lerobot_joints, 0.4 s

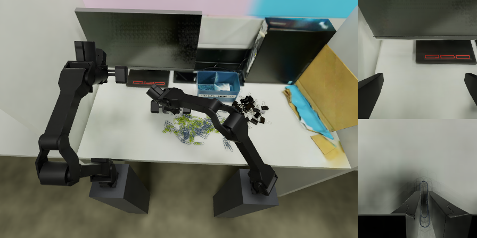R joints 54 134 107 -45 24 50, 356 70 20, 48 -1 -87, 0 -100 1, 6. L joints 0 70 73 -45 -1 1, 353 313 262, 74 2 -67, 1 -100 -2, 86. Camera -181 14 830, 51 2 -86, 4 -100 0
{"right_j1.pos": 54.4, "right_j2.pos": 133.9, "right_j3.pos": 106.6, "right_j4.pos": -45.2, "right_j5.pos": 23.7, "right_j6.pos": 50.2, "right_grip.pos": 8, "left_j1.pos": 0.2, "left_j2.pos": 70.4, "left_j3.pos": 73.2, "left_j4.pos": -44.6, "left_j5.pos": -0.7, "left_j6.pos": 0.5, "left_grip.pos": 100}

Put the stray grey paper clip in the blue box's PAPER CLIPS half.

{"right_j1.pos": 54.5, "right_j2.pos": 133.5, "right_j3.pos": 107.3, "right_j4.pos": -45.7, "right_j5.pos": 24.1, "right_j6.pos": 50.2, "right_grip.pos": 0, "left_j1.pos": 0.2, "left_j2.pos": 70.4, "left_j3.pos": 73.2, "left_j4.pos": -44.6, "left_j5.pos": -0.7, "left_j6.pos": 0.5, "left_grip.pos": 100}
